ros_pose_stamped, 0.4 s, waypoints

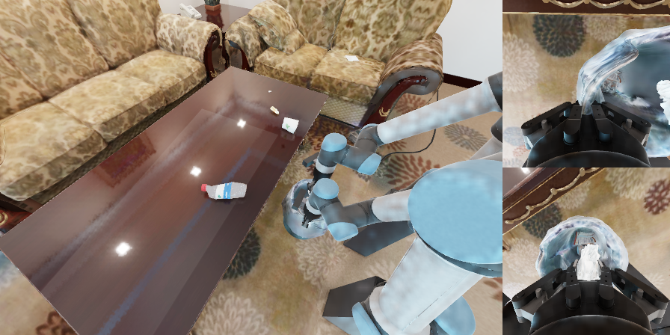R 379 -81 519, -7 7 -99, -43 -90 -4, 37. L 360 52 453, 1 0 -100, 0 -100 0, 6. Camera 408 473 1297, 30 -52 -80, -86 -51 1
right_pose: {position: {x: 0.3786, y: -0.0806, z: 0.5194}, orientation: {x: -0.974, y: 0.220, z: 0.042, w: 0.028}}
right_gripper: {position: 0.0366}
left_pose: {position: {x: 0.3601, y: 0.0522, z: 0.4526}, orientation: {x: 1.000, y: 0.001, z: 0.003, w: 0.000}}
left_gripper: {position: 0.0058}

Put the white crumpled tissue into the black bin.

right_pose: {position: {x: 0.3854, y: -0.0561, z: 0.4063}, orientation: {x: -0.972, y: 0.220, z: 0.074, w: 0.029}}
right_gripper: {position: 0.0001}
left_pose: {position: {x: 0.3599, y: 0.0526, z: 0.4522}, orientation: {x: 1.000, y: 0.001, z: 0.001, w: 0.002}}
left_gripper: {position: 0.0000}
